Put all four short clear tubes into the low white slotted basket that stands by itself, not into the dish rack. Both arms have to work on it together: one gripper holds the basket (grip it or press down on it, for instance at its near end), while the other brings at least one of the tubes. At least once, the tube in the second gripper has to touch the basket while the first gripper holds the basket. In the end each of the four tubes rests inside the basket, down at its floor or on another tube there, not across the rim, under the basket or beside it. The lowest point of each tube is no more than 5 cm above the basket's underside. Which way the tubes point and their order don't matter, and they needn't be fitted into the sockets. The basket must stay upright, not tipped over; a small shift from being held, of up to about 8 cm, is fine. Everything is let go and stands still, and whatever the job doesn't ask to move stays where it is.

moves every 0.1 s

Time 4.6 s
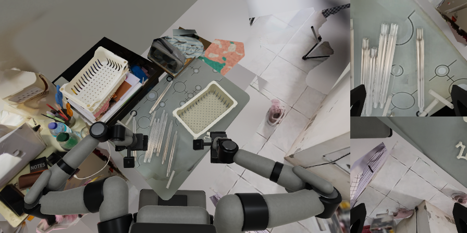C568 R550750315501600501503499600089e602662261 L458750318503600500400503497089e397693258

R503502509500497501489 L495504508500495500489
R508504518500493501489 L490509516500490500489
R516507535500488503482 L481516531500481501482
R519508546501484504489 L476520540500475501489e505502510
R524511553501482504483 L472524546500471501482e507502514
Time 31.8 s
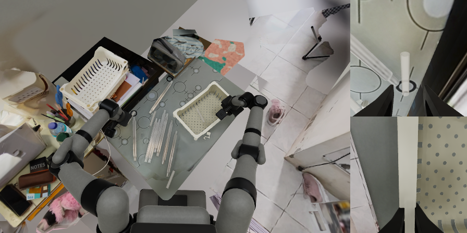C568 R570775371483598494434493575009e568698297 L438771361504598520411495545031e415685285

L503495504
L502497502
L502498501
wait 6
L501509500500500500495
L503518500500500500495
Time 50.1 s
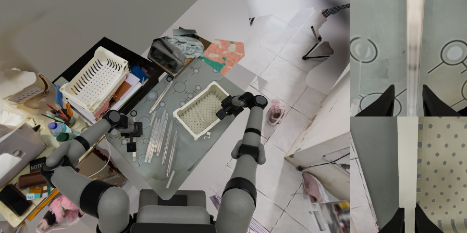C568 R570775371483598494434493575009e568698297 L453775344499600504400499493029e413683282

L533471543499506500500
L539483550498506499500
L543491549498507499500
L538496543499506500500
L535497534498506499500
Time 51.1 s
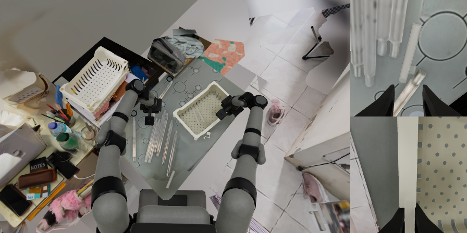C568 R570775371483598494434493575009e568698297 L474771371499600501400499503029e448688304

hold
L498498500
L498498500
L499498501
hold
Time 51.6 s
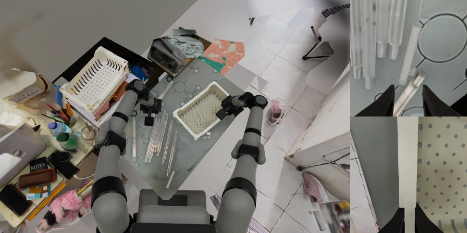C568 R570775371483598494434493575009e568698297 L474771371499600500400499504029e448688304

L501508501501500500500
L502517501503501500500
L504527501
L505531500
L505526499
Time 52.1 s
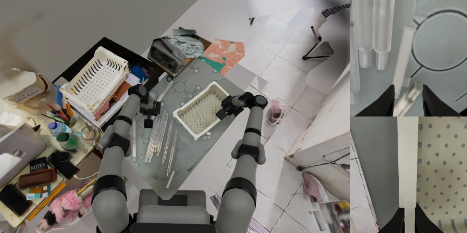C568 R570775371483598494434493575009e568698297 L472781372498600503400498504029e451694303

L509519498
L508512499
L506510499
L504510495
L503509493e499501499
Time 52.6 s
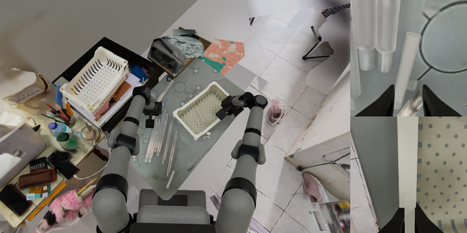C568 R570775371483598494434493575009e568698297 L473783374499600505400498505029e457695304

L502509492e497500499
L502509492e496500499
L501509492
L501509492
L501509492
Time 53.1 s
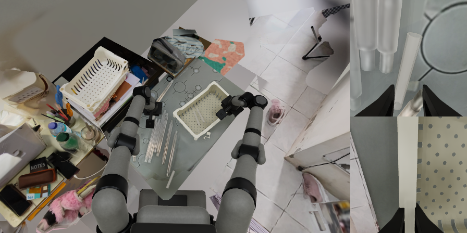C568 R570775371483598494434493575009e568698297 L474783374499600505400499505029e457695304

L501509493
L501509493
L501508493e495501498
Le494498499
Le494497499
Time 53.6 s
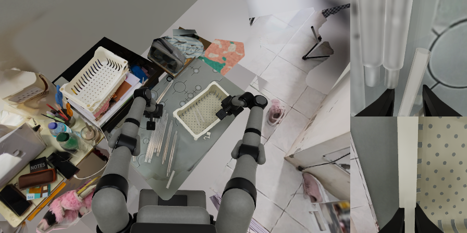C568 R570775371483598494434493575009e568698297 L475786371500600502400500505029e458696304

L498499502e495497500
L499499502e495497500
L499499501e495497500
Le494497499
Le494497499
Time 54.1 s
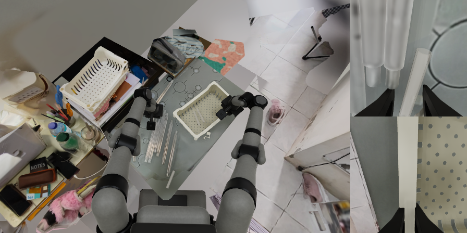C568 R570775371483598494434493575009e568698297 L475786371500600502400500505029e458696304

L498499501e494498499
L498500501e495498499
L498500501e495498500
Le495497500
Le495497500
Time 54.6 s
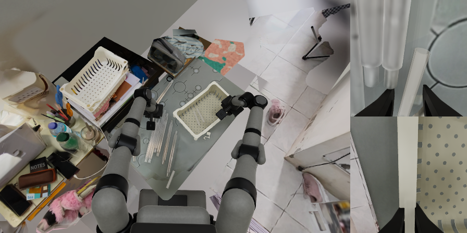C568 R570775371483598494434493575009e568698297 L475786371500600503400499505029e457696304

Le495498499
L500501502504507499495
L500500504507514499495
L500503500506515498492e480499494
L496505499505512499495e486491498
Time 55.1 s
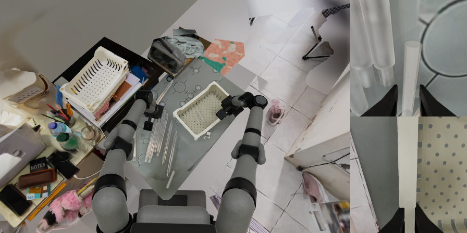C568 R570775371483598494434493575009e568698297 L475786373501599511402499520022e452699302

L497502499503506499500
L496501499
L497502498
L502502498
L503502498
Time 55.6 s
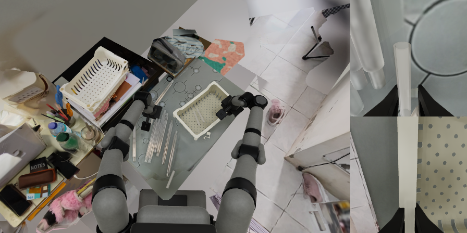C568 R570775371483598494434493575009e568698297 L473785373502599513403499525020e449697301

L504501498
L503501498
L503502498
L502502498
L501501498
L501501499
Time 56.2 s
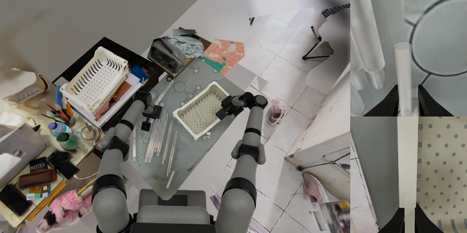C568 R570775371483598494434493575009e568698297 L474785373502599513403499525020e449697301

L501501499
hold
L502501499
L504501499
L504500499499499500493
L504500499499499499493e503494502
L502501499e502495502
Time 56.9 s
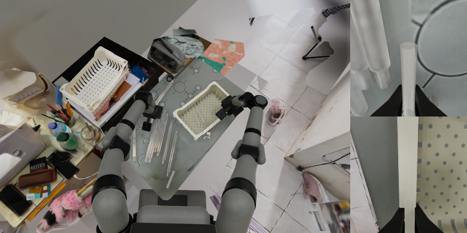C568 R570775371483598494434493575009e568698297 L474785373502599513403499525012e450696302

hold
hold
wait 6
L500494500
L500488500
L499489501
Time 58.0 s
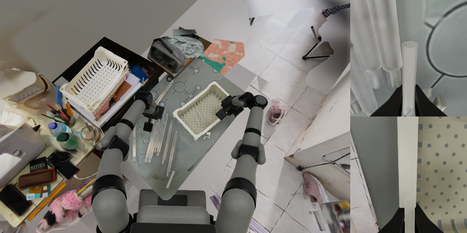C568 R570775371483598494434493575009e568698297 L477784372505599512403502525012e449696301

L494492504
L492496503
L495495503
L495495503
L495495504
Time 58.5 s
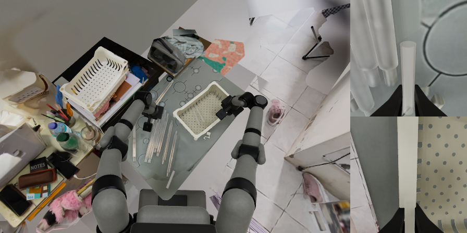C568 R570775371483598494434493575009e568698297 L476784372504599512403501524012e448696301

L496496503
L499496503
L499498501
hold
hold
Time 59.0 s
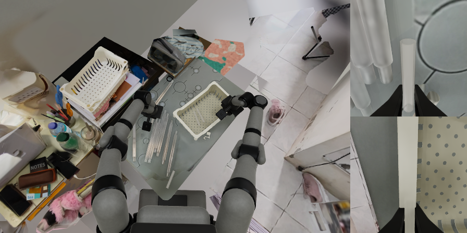C568 R570775371483598494434493575009e568698297 L475783372503599512403500524012e448695301

hold
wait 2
L501501501500500500509
L501503500500500500509
L501507500500500500506
L503511500
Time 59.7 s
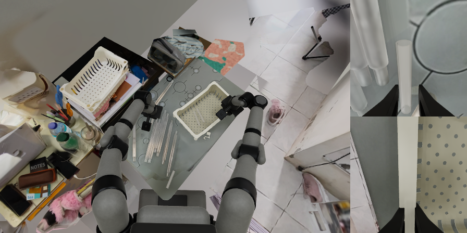C568 R570775371483598494434493575009e568698297 L474784372502599512403499525020e449695302

L503508500
L504505499e505496502
L503503499e503495501
L502503499
L502502500
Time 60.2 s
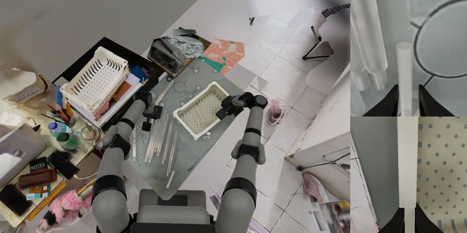C568 R570775371483598494434493575009e568698297 L474785372502599512403499524021e451694302

L503503499
L502502499
L501502499
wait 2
L500502499
L500504499
